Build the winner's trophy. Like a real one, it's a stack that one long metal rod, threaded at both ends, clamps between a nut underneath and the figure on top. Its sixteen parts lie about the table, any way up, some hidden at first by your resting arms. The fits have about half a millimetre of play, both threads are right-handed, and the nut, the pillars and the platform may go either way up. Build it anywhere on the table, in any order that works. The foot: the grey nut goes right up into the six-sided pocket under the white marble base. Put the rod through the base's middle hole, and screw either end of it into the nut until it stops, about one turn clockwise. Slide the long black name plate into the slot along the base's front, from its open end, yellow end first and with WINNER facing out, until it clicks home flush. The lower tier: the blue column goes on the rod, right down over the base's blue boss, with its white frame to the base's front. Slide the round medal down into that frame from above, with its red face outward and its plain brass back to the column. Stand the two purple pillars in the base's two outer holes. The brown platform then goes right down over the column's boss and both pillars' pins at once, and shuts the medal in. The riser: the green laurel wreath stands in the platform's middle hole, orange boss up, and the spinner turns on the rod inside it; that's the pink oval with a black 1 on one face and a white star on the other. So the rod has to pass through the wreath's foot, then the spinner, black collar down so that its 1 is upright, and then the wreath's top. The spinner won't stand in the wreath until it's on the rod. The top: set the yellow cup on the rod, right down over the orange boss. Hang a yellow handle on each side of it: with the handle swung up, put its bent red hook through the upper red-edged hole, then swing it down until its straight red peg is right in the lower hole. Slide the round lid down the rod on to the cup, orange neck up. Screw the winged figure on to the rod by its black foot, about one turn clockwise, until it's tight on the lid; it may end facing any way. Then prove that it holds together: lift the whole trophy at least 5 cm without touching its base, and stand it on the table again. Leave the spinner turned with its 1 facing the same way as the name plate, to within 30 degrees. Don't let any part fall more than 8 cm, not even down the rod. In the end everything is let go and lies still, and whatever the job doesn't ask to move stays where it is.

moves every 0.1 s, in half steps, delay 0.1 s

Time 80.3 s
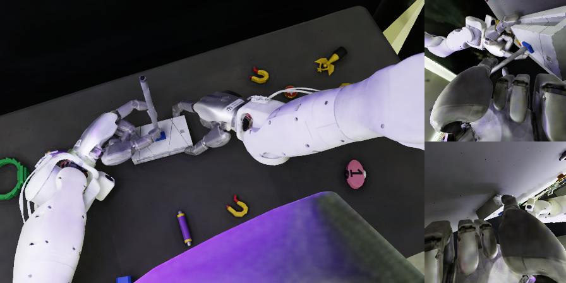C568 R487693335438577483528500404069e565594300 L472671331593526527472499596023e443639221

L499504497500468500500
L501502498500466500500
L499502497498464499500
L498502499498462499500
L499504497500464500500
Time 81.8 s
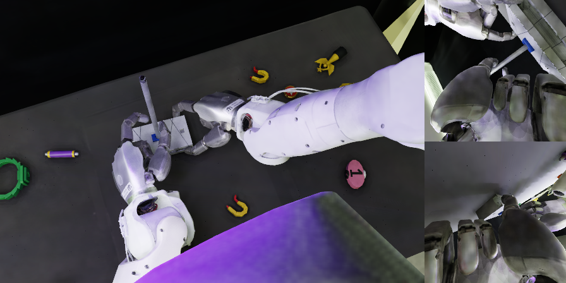C568 R487693335438577483528500404069e565594300 L471671332528526592404499530023e462653201

L503500499500496500475
L498502499500500500494
L498502499500500500494
L500502500500500500494
L500502500498510499494
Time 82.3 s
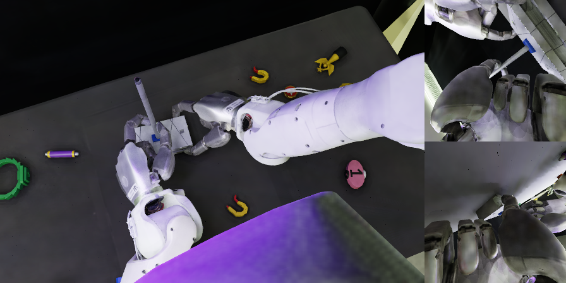C568 R487693335438576482528500404069e565594300 L472671332529526592405499530009e462653201

L500502500498520499494
L498502499500528500494
L498502499500534500494
L498502499500534500494
L498502499500534500494
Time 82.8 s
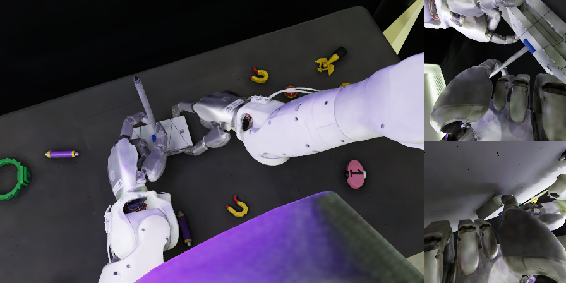C568 R487693335438576482528500404069e565594300 L472671332553525581417499555009e454651202

L498502499500534500494
L498502499499534502494
L498502499499534502494
L498502499500534500494
L498502499500534500494
